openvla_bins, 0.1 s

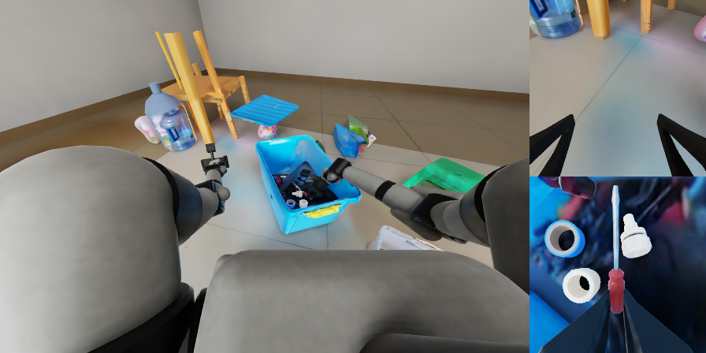R 229 97 758, -34 62 70, 58 -45 68, 13. L -279 -86 851, -23 -28 93, 96 -20 18, 89. Base. Camera 751, -1 -70 -71

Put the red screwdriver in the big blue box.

129 129 131 128 129 128 0 128 128 128 128 128 128 253 128 128 128
